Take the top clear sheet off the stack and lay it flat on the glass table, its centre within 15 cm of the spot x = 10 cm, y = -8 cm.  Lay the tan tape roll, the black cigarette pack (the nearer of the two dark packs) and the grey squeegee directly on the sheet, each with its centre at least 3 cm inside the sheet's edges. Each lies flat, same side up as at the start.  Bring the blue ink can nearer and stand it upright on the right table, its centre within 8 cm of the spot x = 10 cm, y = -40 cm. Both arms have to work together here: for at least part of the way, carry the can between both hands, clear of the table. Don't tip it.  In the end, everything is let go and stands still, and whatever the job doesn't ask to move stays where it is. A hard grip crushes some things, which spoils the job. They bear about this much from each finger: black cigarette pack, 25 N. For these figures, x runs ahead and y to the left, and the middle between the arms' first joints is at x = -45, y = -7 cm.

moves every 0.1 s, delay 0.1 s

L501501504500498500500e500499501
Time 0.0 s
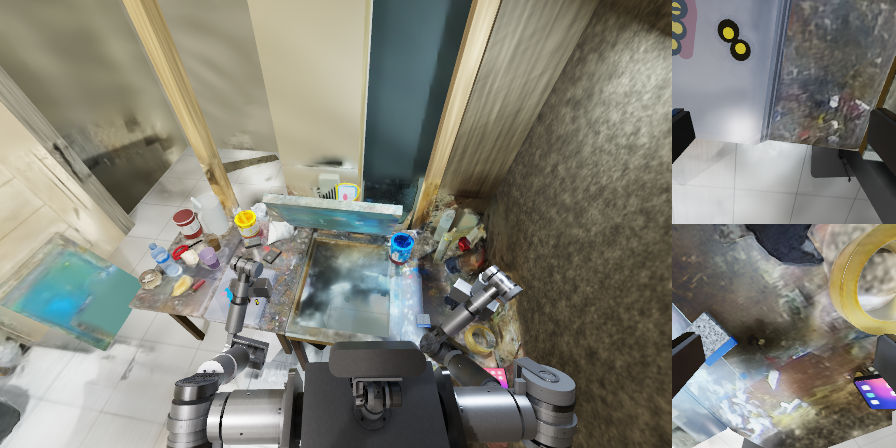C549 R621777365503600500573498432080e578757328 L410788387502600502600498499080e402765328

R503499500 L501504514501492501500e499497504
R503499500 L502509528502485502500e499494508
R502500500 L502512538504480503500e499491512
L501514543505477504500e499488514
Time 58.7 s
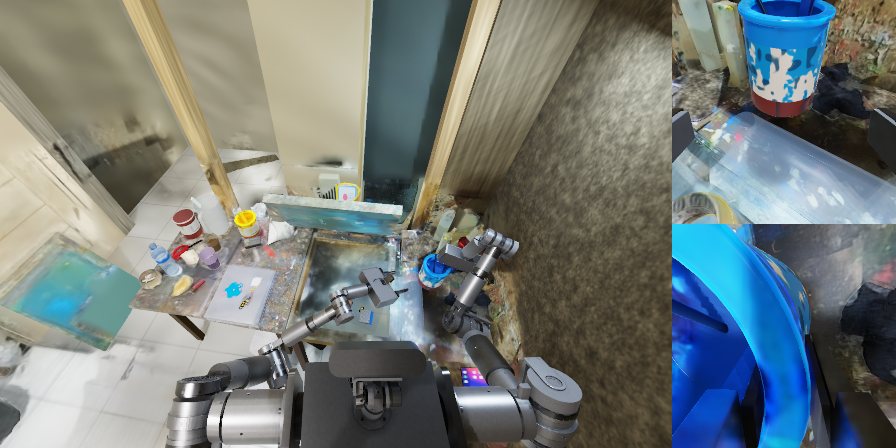C549 R612765407487598517593518467014e599747345 L561758393584537539542501409081e435767326

R508506498e498499500
hold
hold
hold
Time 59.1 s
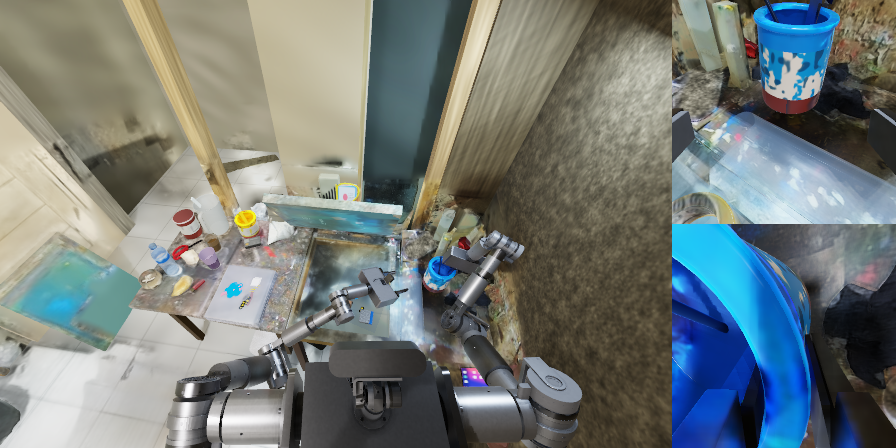C549 R618769406487598515593518467014e598747345 L561758393584537539542501409081e435767326

hold
R500506500
R500512500
R500515499
R500512499
R499512499
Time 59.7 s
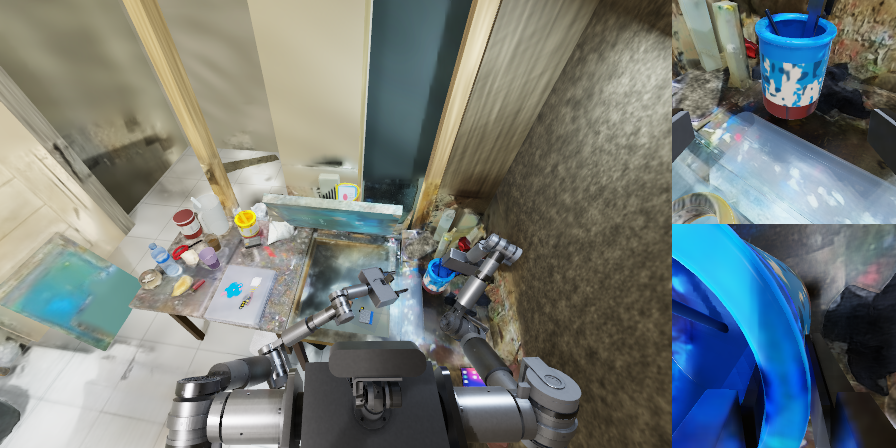C549 R618772406487598515593518467014e597748343 L561758393584537539542501409081e435767326

R499513500
R500515499
R500515499
R500515499
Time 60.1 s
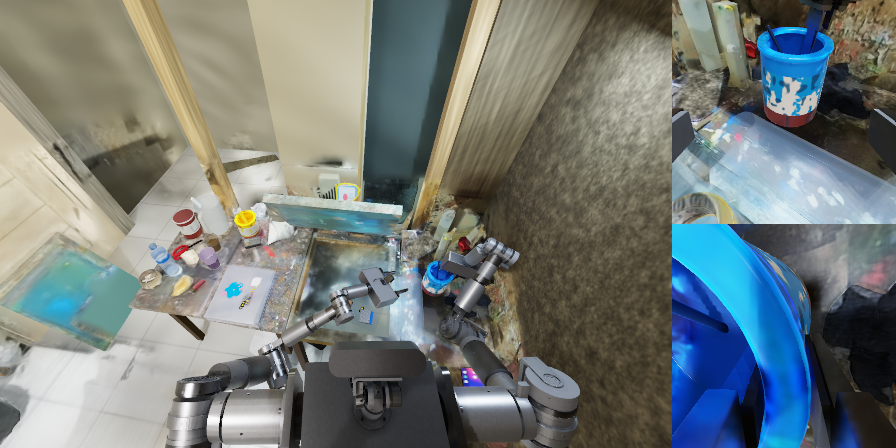C549 R618778406487598515593518468014e596751341 L561758393584537539542501409081e435767326

R500515499
R500515499
R499514499
R499512499
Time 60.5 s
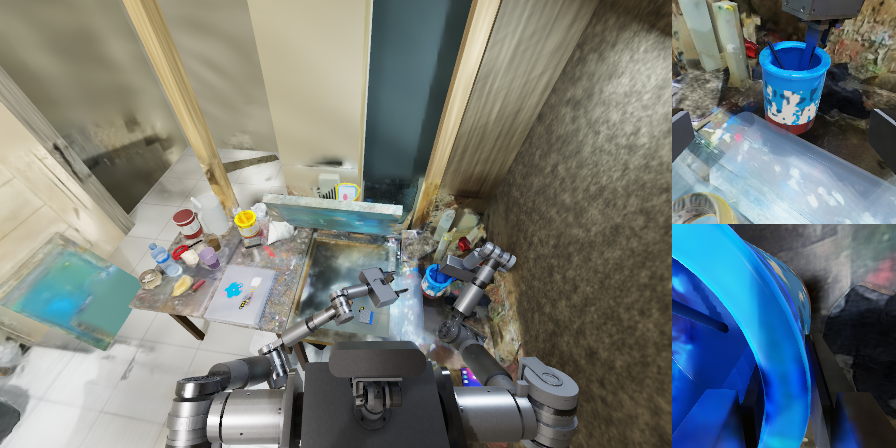C549 R618784406487598515593518468014e596754338 L561758393584537539542501409081e435767326

R499508500
R500505500
R500503500500500501528
R500501500500500500528
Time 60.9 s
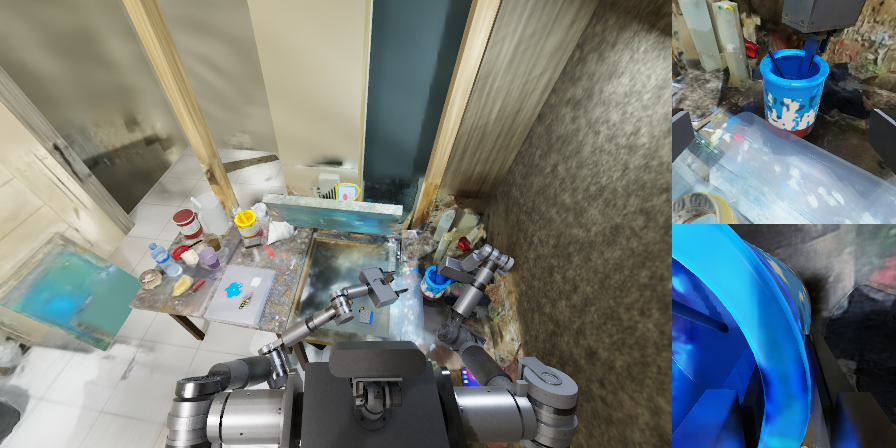C549 R618787406486598515593518468020e596755337 L561758393584537539542501409081e435767326

R500500499499500500517
hold
hold
hold
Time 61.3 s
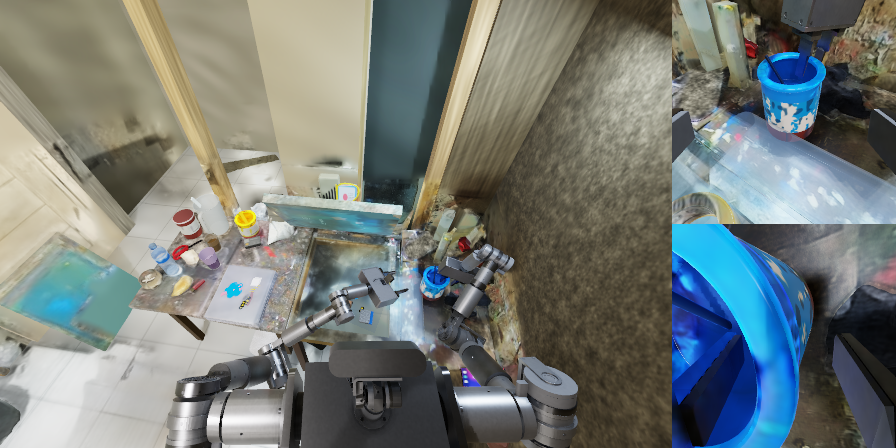C549 R618787406486598515593519468042e596755337 L561758393584537539542501409081e435767326

R502488498
R503476496
R506462496503501500500
R507455496505501501500
R507459498505501502500
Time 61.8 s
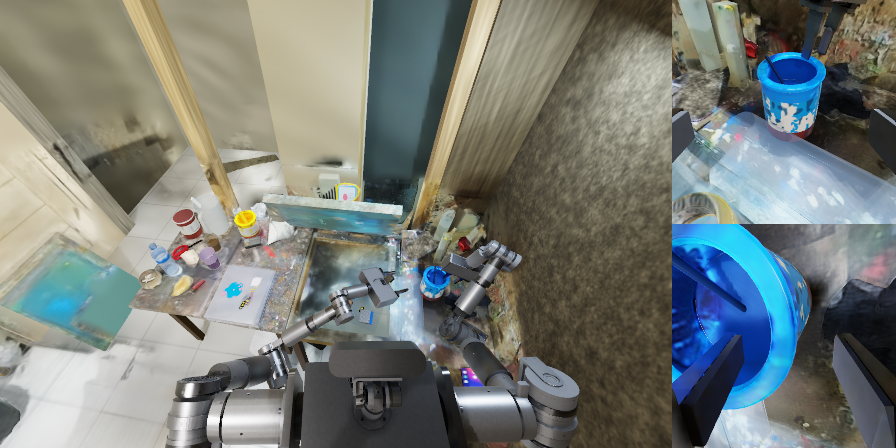C549 R619776404485597517592520467042e597752340 L561758393584537539542501409081e435767326

R505466499505501502500
R503481499503500501500
R502495500
hold
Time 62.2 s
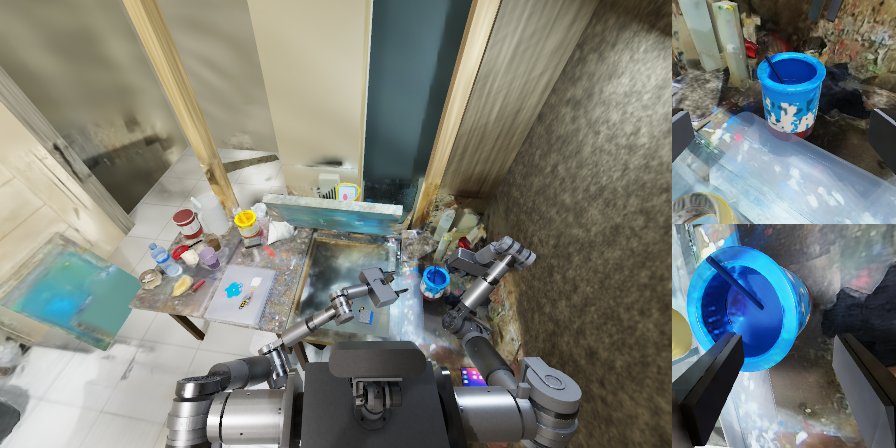C549 R621764404483596522592523468042e599748344 L561758393584537539542501409081e435767326

hold
hold
hold
hold
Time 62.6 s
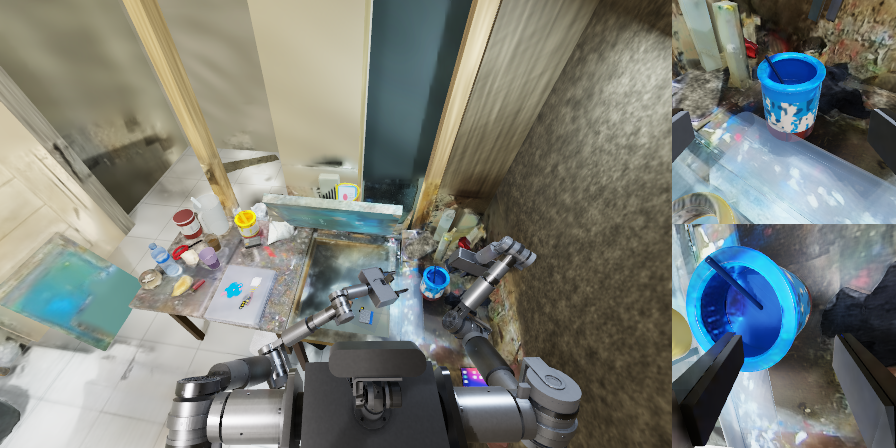C549 R621764404483596522592523468042e599748344 L561758393584537539542501409081e435767326

hold
hold
hold
hold
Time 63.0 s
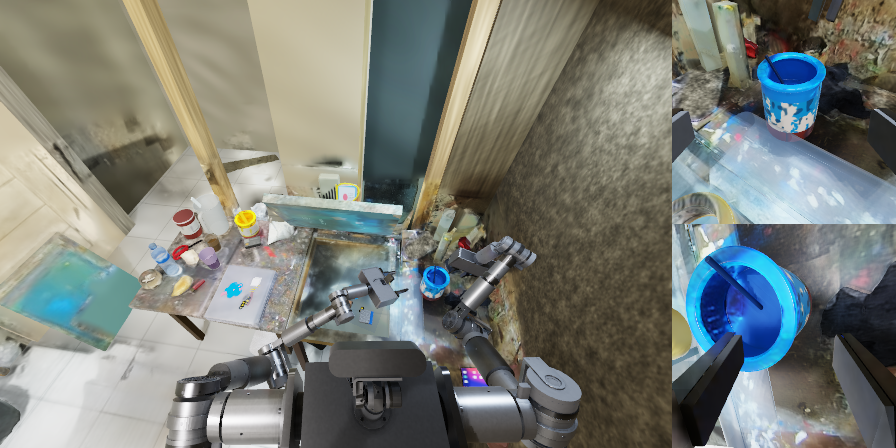C549 R621765403483596522592523468042e599748344 L561758393584537539542501409081e435767326

hold
hold
hold
hold
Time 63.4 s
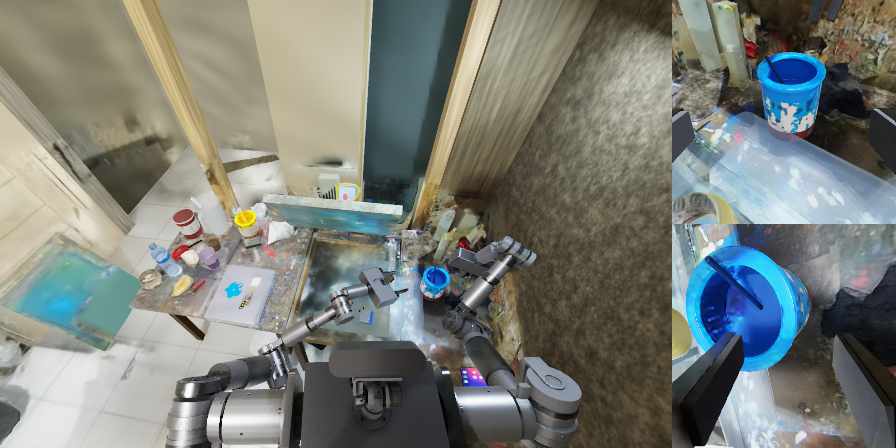C549 R621765403483596522592523468042e599748344 L561758393584537539542501409081e435767326

done
